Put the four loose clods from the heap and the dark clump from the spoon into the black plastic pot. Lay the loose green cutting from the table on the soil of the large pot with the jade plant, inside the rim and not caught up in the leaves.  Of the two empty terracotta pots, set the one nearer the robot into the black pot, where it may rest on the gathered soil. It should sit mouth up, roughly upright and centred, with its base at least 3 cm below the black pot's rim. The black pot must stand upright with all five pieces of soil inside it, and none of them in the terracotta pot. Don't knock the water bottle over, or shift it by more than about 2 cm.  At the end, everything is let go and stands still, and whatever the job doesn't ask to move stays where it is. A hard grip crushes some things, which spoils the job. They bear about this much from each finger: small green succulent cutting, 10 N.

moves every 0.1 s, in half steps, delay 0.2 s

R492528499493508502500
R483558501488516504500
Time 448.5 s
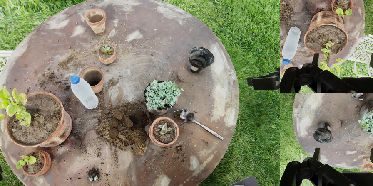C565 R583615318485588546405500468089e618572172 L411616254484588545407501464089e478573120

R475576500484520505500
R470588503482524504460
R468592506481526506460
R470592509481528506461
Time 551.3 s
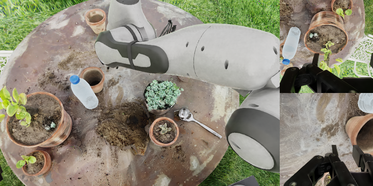C565 R468676363476597498405476480035e559575279 L411616254484588545407501464089e478573120

R480504485496504494500
R482502486496504494500
R484502484496504494500
R489502484496504492500
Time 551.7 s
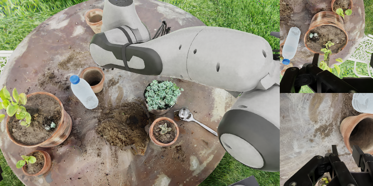C565 R464677362475597497405475481035e557577280 L411616254484588545407501464089e478573120

R490502484496504492500
R492504485496504492500
R498502487496502492500
R502502488496502492500
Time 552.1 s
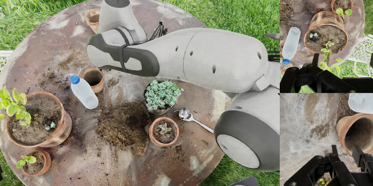C565 R461677362475597498405475481035e555578280 L411616254484588545407501464089e478573120

R504500489496502492500
R506500487496502492500
R506500487494502492500
R506500487494502492500
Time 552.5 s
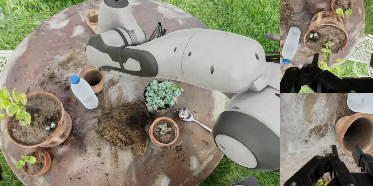C565 R460677362475597498405475481035e555579280 L411616254484588545407501464089e478573120

R505500491496502492500
R504500495500502494500
R504502499
R506502502
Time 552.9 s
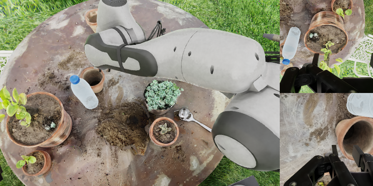C565 R460677360477597495404476483035e555579280 L411616254484588545407501464089e478573120

R505502504
R505500504
R503500503
hold
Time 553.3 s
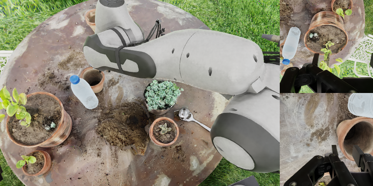C565 R461678360478598496404478483035e554579279 L411616254484588545407501464089e478573120

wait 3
R492524497
R487548496
R482564496
R477572501
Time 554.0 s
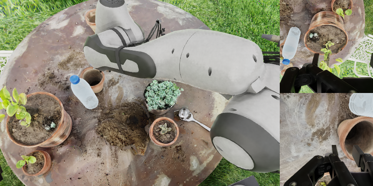C565 R461679360479598496404478483035e554580280 L411616254484588545407501464089e478573120

R475564506
R476556509504502506500
R480540510504502506500
R482530511504502506500
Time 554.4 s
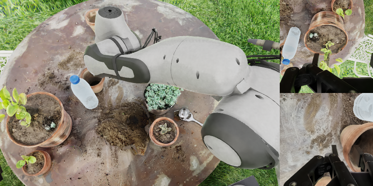C565 R460688358480598494404480483035e551584281 L411616254484588545407501464089e478573120

R484516510504502506466
R486508510504502506466
R489502509503502505468
R489500507503502505478
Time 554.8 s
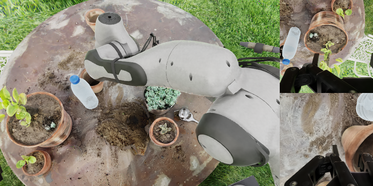C565 R458693358480598494404479483028e550587282 L411616254484588545407501464089e478573120

R493502508503502505487
R494504506503502505488
R494504506503502505488
R496504505501502503488
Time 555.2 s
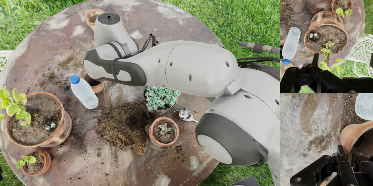C565 R458693358480598495404479483013e550587282 L411616254484588545407501464089e478573120

R497504503
R497504503
R497504501
R498504499
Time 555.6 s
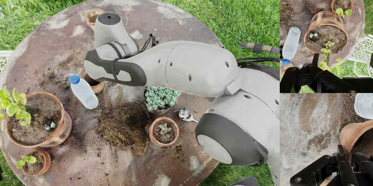C565 R457693359479598496404478483013e550587282 L411616254484588545407501464089e478573120

R512464502
R525426506
R554414509
R577406509
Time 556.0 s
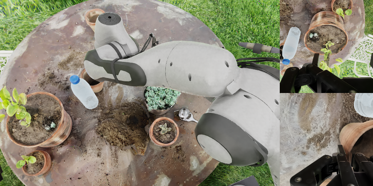C565 R457693360478598497404478483013e550586282 L411616254484588545407501464089e478573120

R594410502
R607420493494494498490
R612430486494492498490
R610434479492492497490
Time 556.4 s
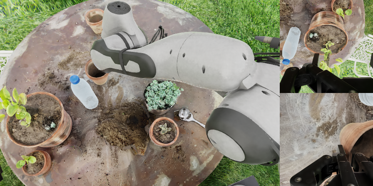C565 R465685366477597499404477485013e555582282 L411616254484588545407501464089e478573120

R610438479492492497490
R608438479492494499490
R608440479492494499490
R608440479494494500490
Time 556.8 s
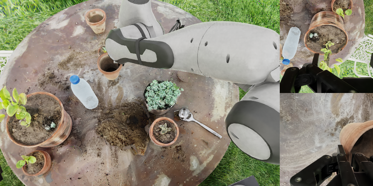C565 R481679371478597499404478485013e562574281 L411616254484588545407501464089e478573120

R609442481494492500490
R607442481494492500490
R607444481494494500490
R607444481492494499490
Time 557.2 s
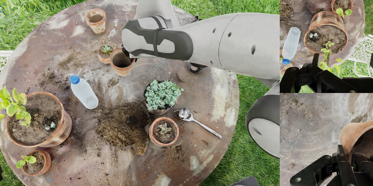C565 R493676373478597499404478485013e568569280 L411616254484588545407501464089e478573120

R607444481492494499490
R605444482492494499490
R605446482494494500490
R603446481494492500490
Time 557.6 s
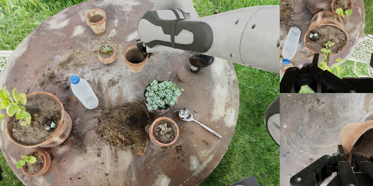C565 R508673376478598499404478485013e574565278 L411616254484588545407501464089e478573120

R601448481494492500490
R601448481493494502490
R599448482493494502490
R599450482493494502490
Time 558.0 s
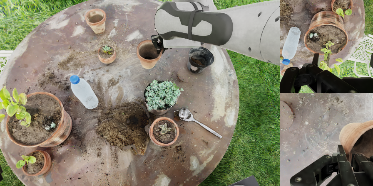C565 R523670380479598500403479485013e579563277 L411616254484588545407501464089e478573120

R598450484493494502490
R596450483492494504490
R596452483492494504490
R596454483492492504490
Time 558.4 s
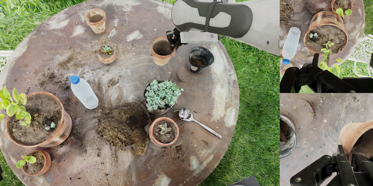C565 R537668383479598500403480485013e583561276 L411616254484588545407501464089e478573120

R594456484492492504490
R592460484492492504490
R591462486492494504490
R588462489492494504490
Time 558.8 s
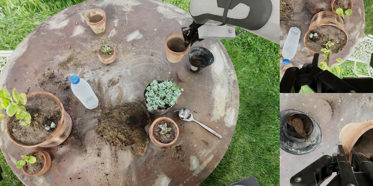C565 R553666386480598499403480485013e587560276 L411616254484588545407501464089e478573120

R587464491494494504490
R582466493494494506490
R573466495494494506490
R556468491494492506490
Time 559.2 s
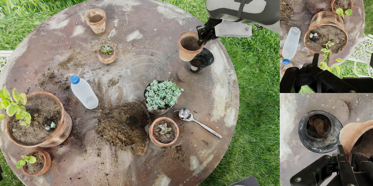C565 R567667388480598499403481485013e591560277 L411616254484588545407501464089e478573120

R542472493494492506490
R530476493494492506490
R523478493494494506490
R519478494494494504490
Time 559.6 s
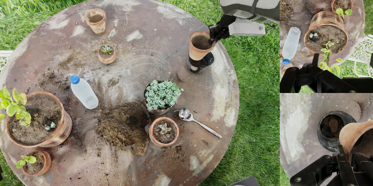C565 R578666389480598499403480485013e594560277 L411616254484588545407501464089e478573120

R516478495494494504490
R513476494494494504490
R511476493494494506490
R511476493494494506490
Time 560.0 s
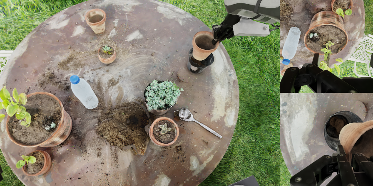C565 R582667390480598499403480485013e595560278 L411616254484588545407501464089e478573120

R513478494494494506490
R507476492494494506490
R501474490494494506490
R496472488494494506490
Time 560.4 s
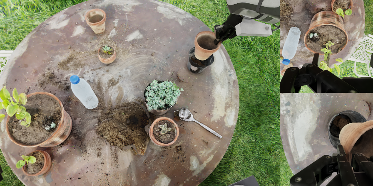C565 R585668390480598499403480485013e595561279 L411616254484588545407501464089e478573120

R493470489494492504490
R493470489494492504490
R494472487494494504490
R494482485494496504490
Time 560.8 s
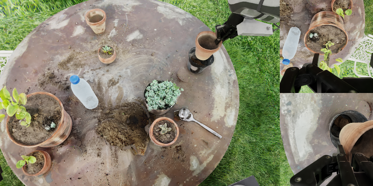C565 R585668391479598499403480484013e596561279 L411616254484588545407501464089e478573120

R496490486
R497496489
R499500491
R498500493
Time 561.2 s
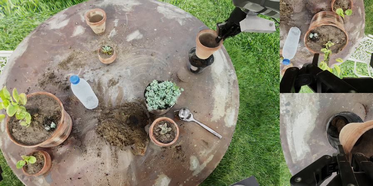C565 R585665390477597496404477483013e596561279 L411616254484588545407501464089e478573120

R497500495
R499498496
R501500496
R501500496
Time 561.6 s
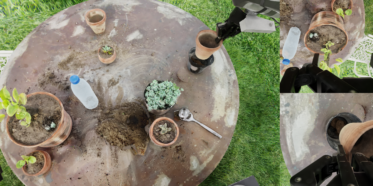C565 R584665390477597496404477482013e596561279 L411616254484588545407501464089e478573120

R502500494
R499502496
R499502496
hold
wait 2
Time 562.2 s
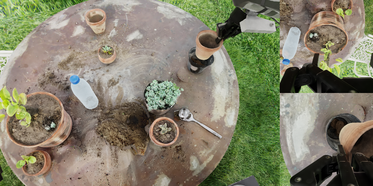C565 R585665389477597496404477482013e596561279 L411616254484588545407501464089e478573120

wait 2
R499530504
R498560506
R499578508
R500586513
R499586516
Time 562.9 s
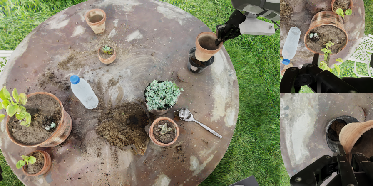C565 R584669388477597495404477484013e596561279 L411616254484588545407501464089e478573120

R499572516
R498562518
R496544518
R496532518
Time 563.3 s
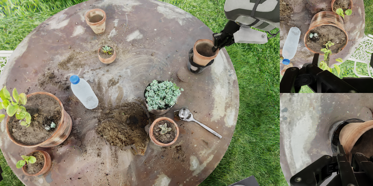C565 R585678387478597494404477484013e595564282 L411616254484588545407501464089e478573120

R496522518504498499522
R497516516504498499522
R497514516504498499521
R498514514503498499513
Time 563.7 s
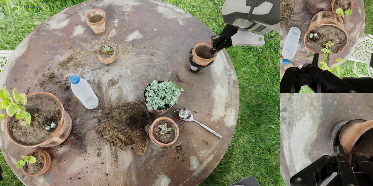C565 R585681388478597495404477484017e595565284 L411616254484588545407501464089e478573120

R498514514502498501505
R498516512
R498516512
R501516511
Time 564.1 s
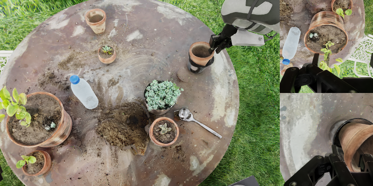C565 R584681388478597495404477484034e595565284 L411616254484588545407501464089e478573120

R501512509
R504508508
R502502507
R503498505
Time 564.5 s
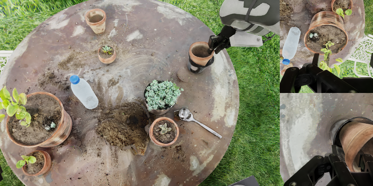C565 R584683389478597496404478483035e595566284 L411616254484588545407501464089e478573120

R509454503
R516412503
R520372498
R521346488
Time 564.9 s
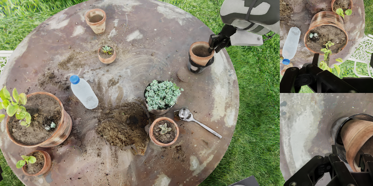C565 R585682391478597497404477483035e595566285 L411616254484588545407501464089e478573120

R521348480
R521362475496500494500
R518410472494502494500
R513450473492502493500
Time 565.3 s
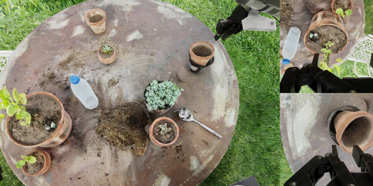C565 R587660394475597499405475481035e597562280 L411616254484588545407501464089e478573120

R511482472492502493500
R513496475492504493500
R512498477492504493500
R512498477492504493500
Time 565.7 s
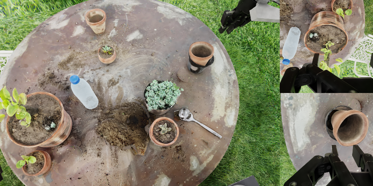C565 R587654393475597499405475481035e597560278 L411616254484588545407501464089e478573120

R509496480494502494500
R505494485
R499494489
R498494493
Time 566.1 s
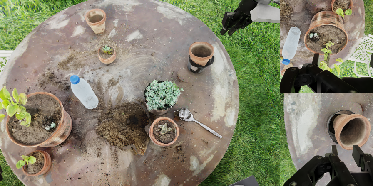C565 R589654391478597496404477483035e597560277 L411616254484588545407501464089e478573120

R497496495
hold
R501502498
R501504498
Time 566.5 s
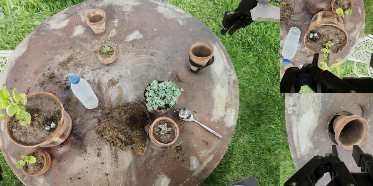C565 R588653391478598496404478483035e597559277 L411616254484588545407501464089e478573120

R501504498
hold
hold
hold
hold
